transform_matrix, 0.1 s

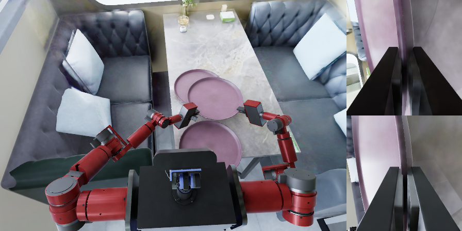R 550 -390 360, 66 53 -53, -35 -42 -84, 2. L 547 -123 358, 54 -69 -48, -30 38 -87, 4. Camera -151 31 1366, 56 -1 -83, -5 -100 -2
right matrix: 0.664 -0.348 0.662 0.550 -0.742 -0.416 0.526 -0.390 0.092 -0.840 -0.534 0.360; gripper: 0.002
left matrix: -0.783 -0.304 0.542 0.547 -0.622 0.378 -0.686 -0.123 0.004 -0.875 -0.485 0.358; gripper: 0.004

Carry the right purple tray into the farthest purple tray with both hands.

right matrix: 0.669 -0.347 0.657 0.562 -0.739 -0.410 0.535 -0.387 0.084 -0.843 -0.531 0.362; gripper: 0.000
left matrix: -0.773 -0.309 0.554 0.555 -0.635 0.373 -0.677 -0.117 0.003 -0.875 -0.485 0.358; gripper: 0.000
